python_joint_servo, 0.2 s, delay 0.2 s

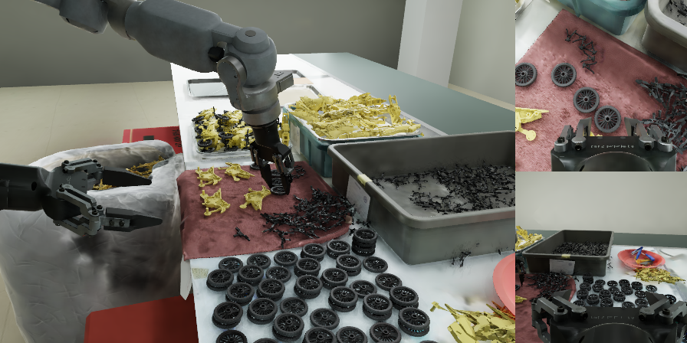R joints -104 73 31 127 14 -14 0, 428 -223 186, 96 12 -26, 12 -99 -1, 102. L joints 4 -77 48 -45 -136 14 -70, 672 126 17, 25 18 -95, 57 -82 0, 48. Camera 453 -701 421, 19 90 -39, 98 -20 0
right.servo_j([-1.818, 1.276, 0.538, 2.220, 0.238, -0.243, 0.007])
right.gripper.move(0.102)
left.servo_j([0.071, -1.346, 0.845, -0.779, -2.365, 0.248, -1.220])
left.gripper.move(0.048)

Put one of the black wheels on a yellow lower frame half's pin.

left.servo_j([0.074, -1.346, 0.848, -0.779, -2.362, 0.251, -1.214])
left.gripper.move(0.031)
